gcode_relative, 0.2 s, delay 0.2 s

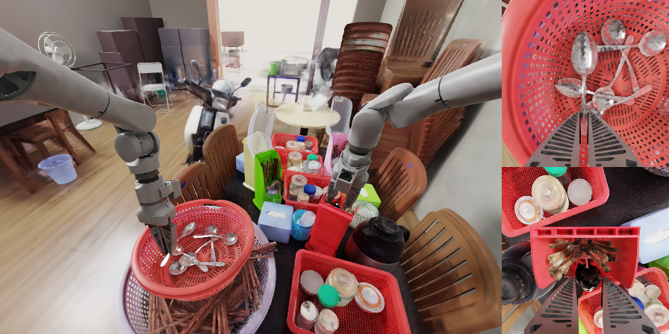R 568 -285 217, 9 -5 -99, 58 81 1, 44. L 405 277 173, -27 -10 -96, -27 -95 17, 12. Base. Camera 53 25 746, 81 1 -58, 1 -100 1

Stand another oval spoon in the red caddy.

T1 G91 G1 X1.0 Y0.3 Z12.3 A0.3 B-0.7 C0.1 S45.9
T2 G91 G1 X1.0 Y0.8 Z11.8 A0.1 B-0.1 C-0.1 S0.0
